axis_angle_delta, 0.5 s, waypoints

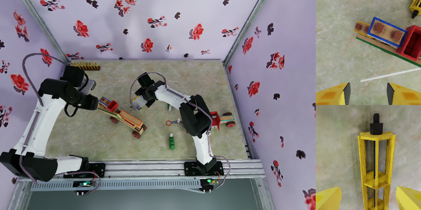R 387 16 67, 31 34 -89, 58 68 46, 60. L 261 251 229, 29 -7 -95, -20 -98 1, 40. Camera -121 -44 912, 48 -3 -88, -2 -100 2

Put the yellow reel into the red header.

right position: 0.1 1.3 1.0; rotation: 0.75 -0.46 0.48 2.6; gripper: 5.9
left position: 0.0 0.0 0.1; rotation: -0.25 -0.93 -0.25 0.2; gripper: 4.0
